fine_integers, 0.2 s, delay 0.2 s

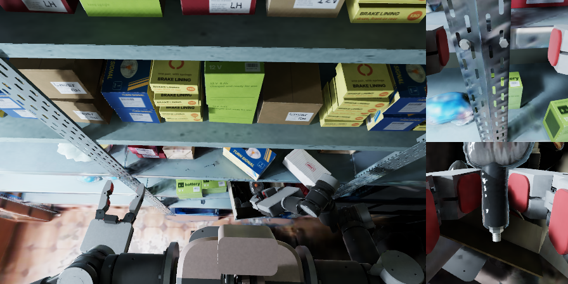R 305 -129 181, 28 20 -94, 49 -87 -4, 20. L 289 408 365, 95 -6 -30, -8 -100 -5, 106. Camera 44 54 1397, 39 3 -92, 3 -100 -1
30471,-12947,18113,-28757,-7499,-4976,1980,28949,40787,36509,25242,-1459,18631,10600

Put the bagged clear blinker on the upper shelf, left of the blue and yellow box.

27006,-10269,23416,-26310,-10459,-4176,1938,28971,40785,36538,25233,-1459,18644,10600
